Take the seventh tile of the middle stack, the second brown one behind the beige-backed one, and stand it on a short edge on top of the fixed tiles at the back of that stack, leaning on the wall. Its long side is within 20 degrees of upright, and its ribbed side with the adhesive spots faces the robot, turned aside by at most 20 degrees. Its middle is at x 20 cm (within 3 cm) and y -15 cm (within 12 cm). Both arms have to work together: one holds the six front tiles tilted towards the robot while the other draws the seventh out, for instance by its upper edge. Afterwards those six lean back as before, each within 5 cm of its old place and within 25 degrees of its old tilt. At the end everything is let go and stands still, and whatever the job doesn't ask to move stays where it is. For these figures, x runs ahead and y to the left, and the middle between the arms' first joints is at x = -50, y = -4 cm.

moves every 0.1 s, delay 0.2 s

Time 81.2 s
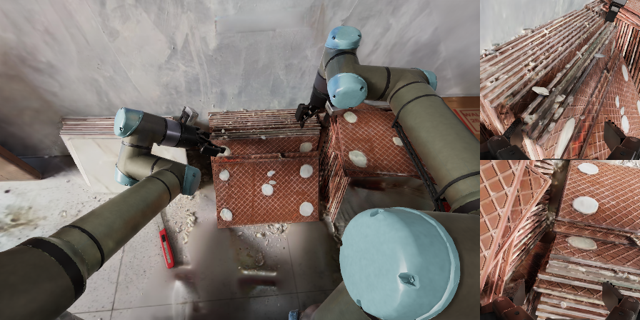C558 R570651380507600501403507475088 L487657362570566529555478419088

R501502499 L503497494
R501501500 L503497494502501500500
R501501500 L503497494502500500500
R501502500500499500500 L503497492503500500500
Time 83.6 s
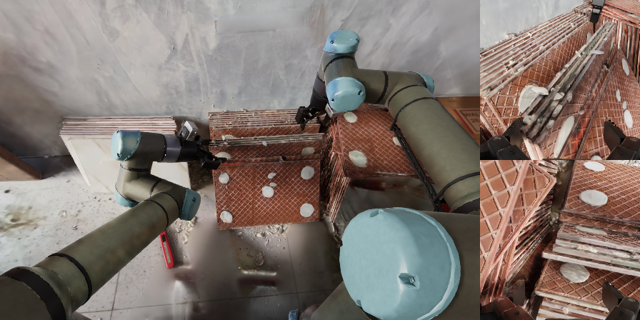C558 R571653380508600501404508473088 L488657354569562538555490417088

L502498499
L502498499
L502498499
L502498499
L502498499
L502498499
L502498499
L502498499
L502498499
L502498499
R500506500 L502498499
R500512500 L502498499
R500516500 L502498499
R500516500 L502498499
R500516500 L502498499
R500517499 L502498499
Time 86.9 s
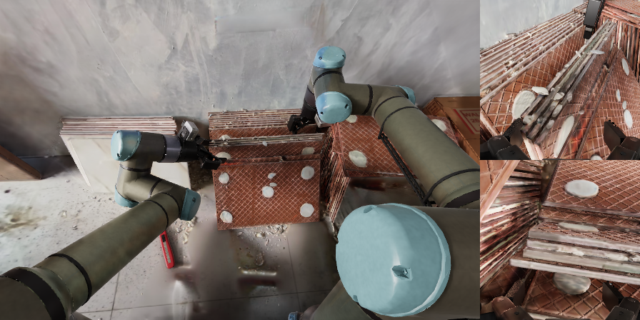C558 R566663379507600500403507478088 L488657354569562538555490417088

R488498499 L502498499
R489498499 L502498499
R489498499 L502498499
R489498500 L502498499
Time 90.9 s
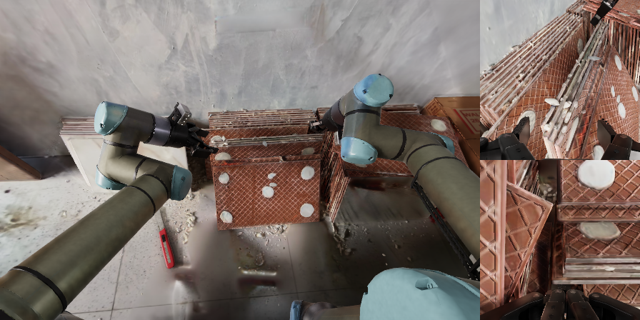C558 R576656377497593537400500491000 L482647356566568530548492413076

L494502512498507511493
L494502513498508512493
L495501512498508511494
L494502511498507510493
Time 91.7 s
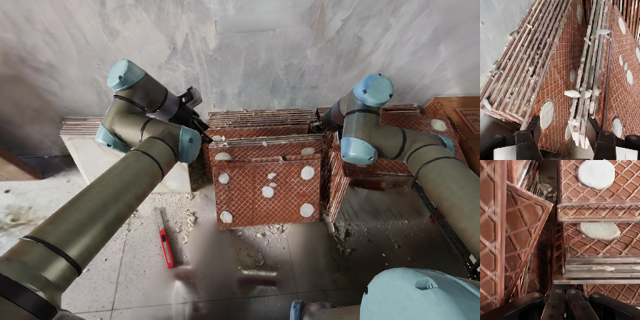C558 R576656377497593537400500491000 L478647364549586515532498405055

L496501510498506509494
L496502509498505508500
L496501508498505507493
L497501507499505507493
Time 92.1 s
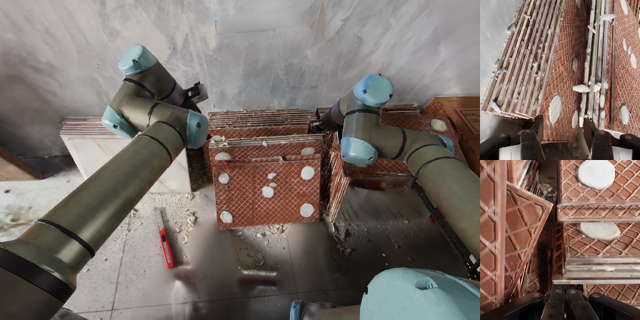C558 R576656377497593537400500491000 L476647367540591510525500403048

L497501507499504506494
L497501506499504506500
L497501506499503505500
L498501505500503505500
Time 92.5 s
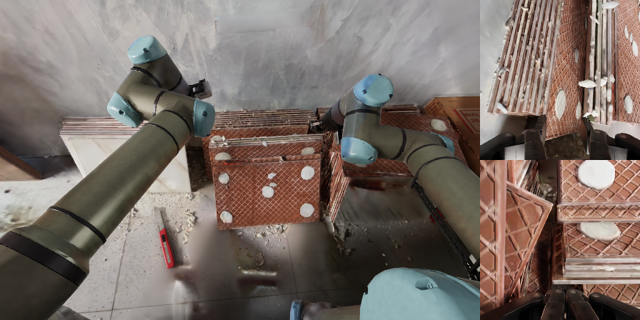C558 R576656377497593537400500491000 L475648370532594507519500402041

L498501505500502503500
L498501504499502503493
L498501504499502503493
L497501504499502503493
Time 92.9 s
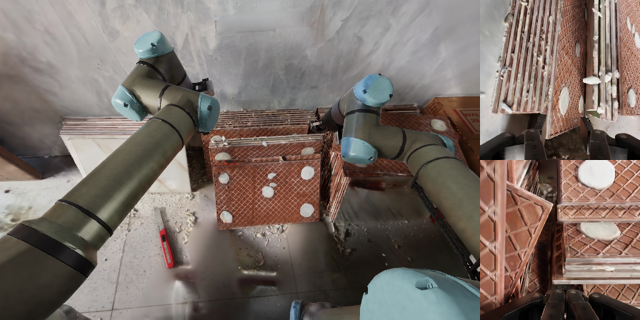C558 R576656377497593537400500491000 L474648371528596505516501401041

L499501503500502503500
L499501503500502503500
L499501503500502503500
L498501504499502502500
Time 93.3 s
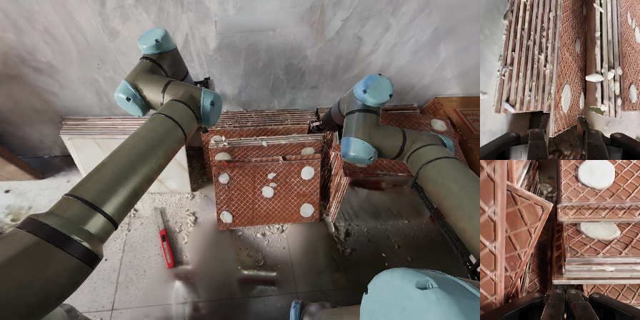C558 R576656377497593537400500491000 L474648372524597504514500401034

L498501504499501502500
L498501503500501503500
L498500503500501503500
L499500503500502503500
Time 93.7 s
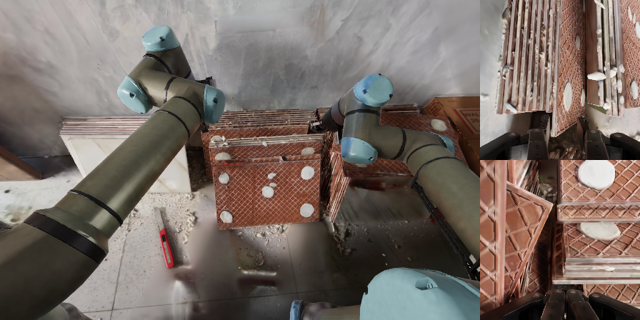C558 R576656377497593537400500491000 L473648373522598502511500401034

L498500504499502502500
L498501503499502503500
L499501503
L499501502
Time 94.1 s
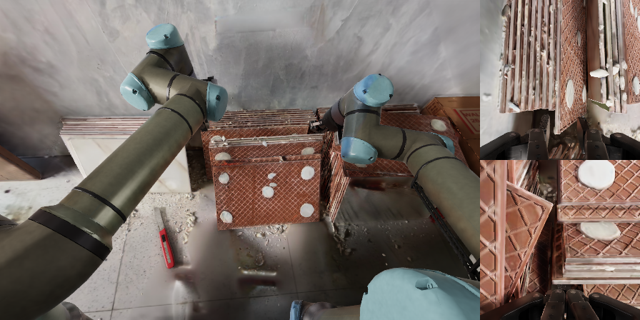C558 R576656377497593537400500491000 L473648374518598502509500400034

hold
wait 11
L500506499
L499512499
L499517499
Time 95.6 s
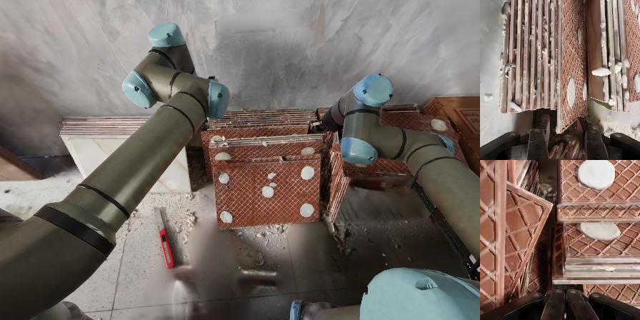C558 R576656377497593537400500491000 L473648375517599501509500400034

L499517499
L499517499
L499517499
L499517499
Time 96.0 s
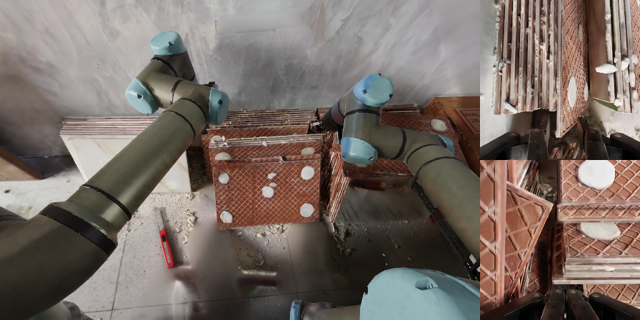C558 R576656377497593537400500491000 L472654375517599501509500400034

L499517499
L499512498
L500507498
L501502492498500498487
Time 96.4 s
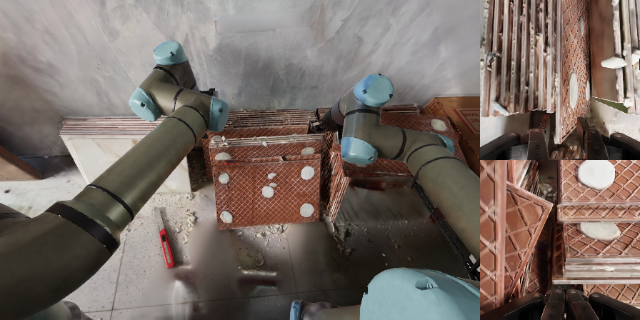C558 R576656377497593537400500491000 L472659374517599501509500400034

L502500486497500497487
L502498482496500496489
L501498486497500497500
L503498492497500498500
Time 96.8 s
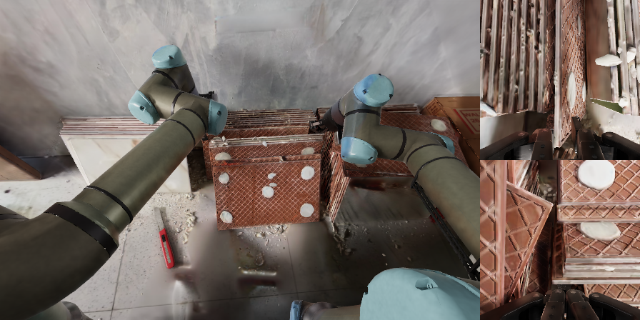C558 R576656377497593537400500491000 L472661372519598499509497400021

L506498496
L512498499498500500500
L516500500
L518500501
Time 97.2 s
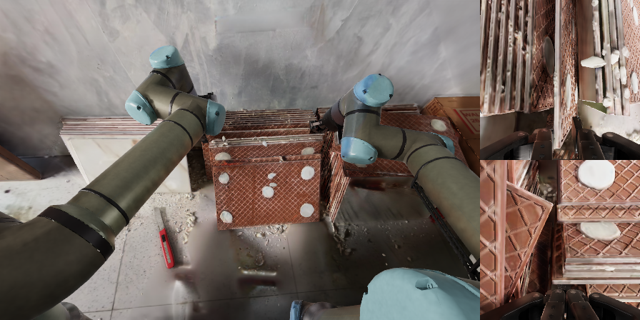C558 R576656377497593537400500491000 L473660369521598496509494401021

L518500500
L519500501
L518500501499500500500
L518500501
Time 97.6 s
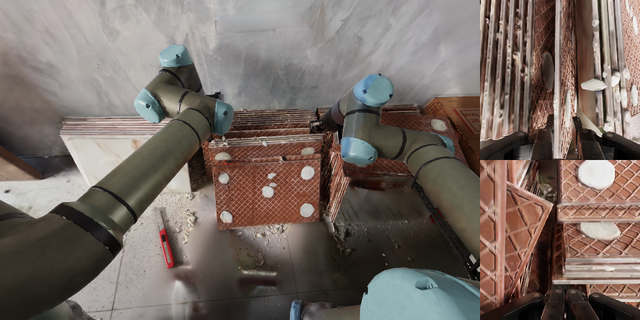C558 R576656377497593537400500491000 L479660369521598495509493401021

L514500500
L515500500
L515500501
L518500501499500499500
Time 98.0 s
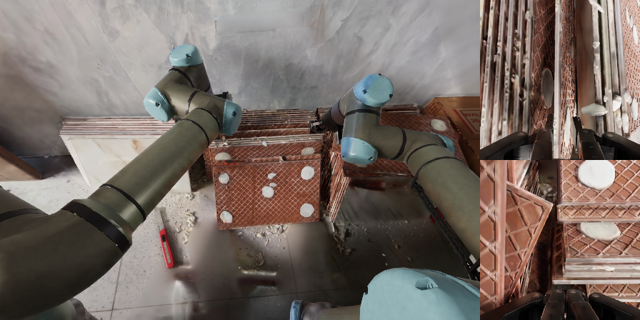C558 R576656377497593537400500491000 L485660370521598494509492401021

L518500500
L519500500
L518500500
L518500501499500500500
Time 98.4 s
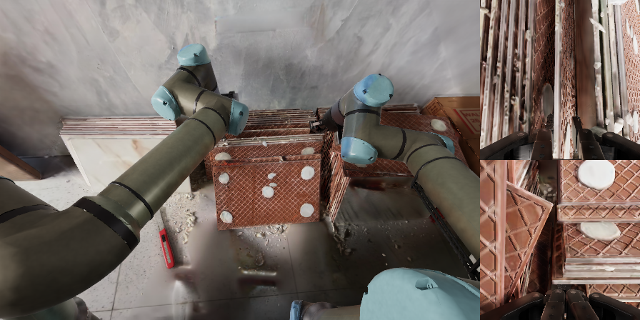C558 R576656377497593537400500491000 L490660370522597493509491401021

L514500500
L515500500
L515500500
L518500501
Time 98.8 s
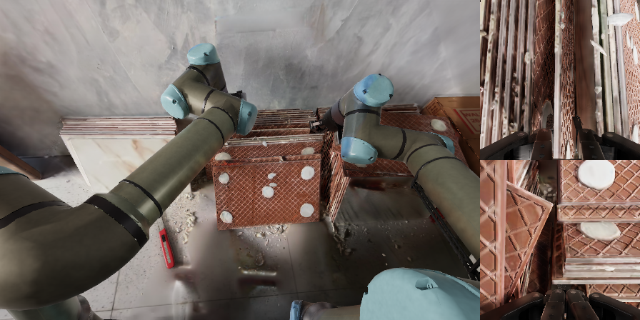C558 R576656377497593537400500491000 L496660371521597493509491401021

L518500501499500500500
L518500500
L518500500
L518500500
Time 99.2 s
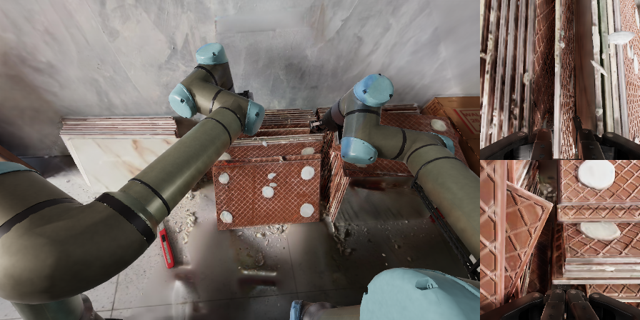C558 R576656377497593537400500491000 L501660371521597492509490401021

L514500500
L513500500499500500500
L513501500
L515500500
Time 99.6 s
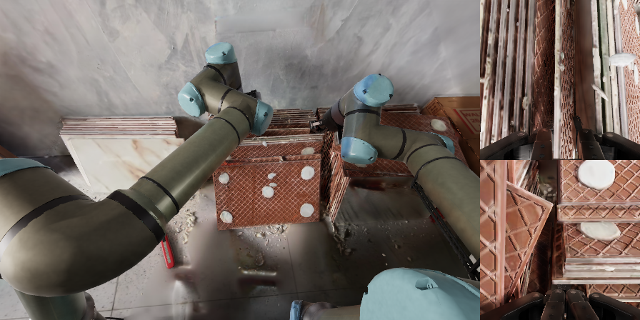C558 R576656377497593537400500491000 L506660372521597492509490401021

L513500500
L511500500
L510500500499500500500
L510500499
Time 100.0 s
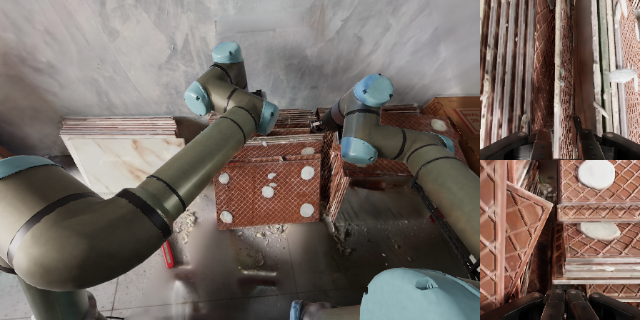C558 R576656377497593537400500491000 L511660372521597491509489401021

L509500499
L509501499
L508500500
L507500500
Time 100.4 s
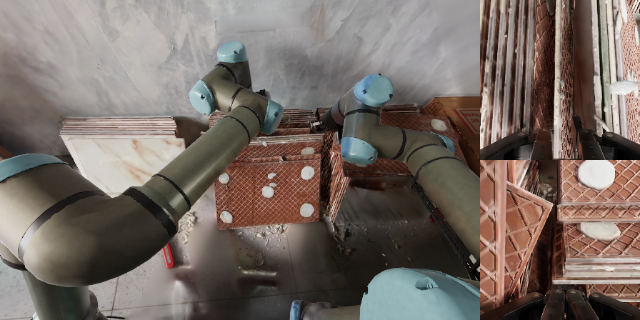C558 R576656377497593537400500491000 L514660372521597491509489401021

L506500499
L506500499
L506500499
L505500499
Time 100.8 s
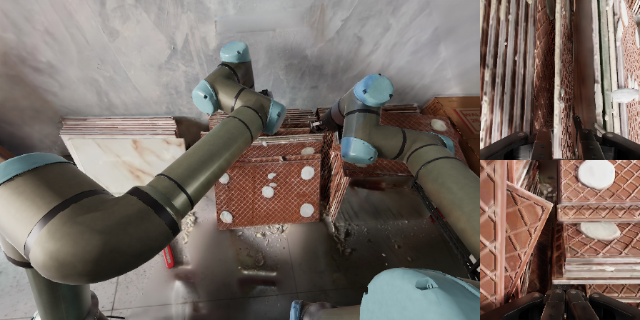C558 R576656377497593537400500491000 L515660372521597491509489401021

L505500499
L505500499
L505500499
L504500499499500500500
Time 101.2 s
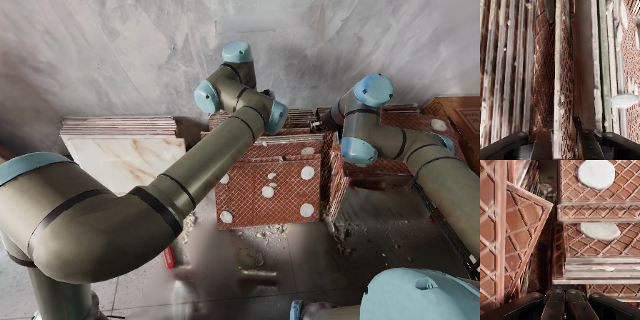C558 R576656377497593537400500491000 L517660373521597491509489401021

L504500499
L504500499
L504501499
L504501499
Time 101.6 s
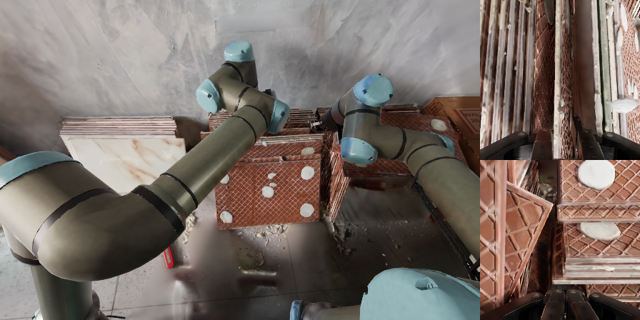C558 R576656377497593537400500491000 L518660373521597490509488401021

L504501499
L504500499
L504500500
L503499499500500499479
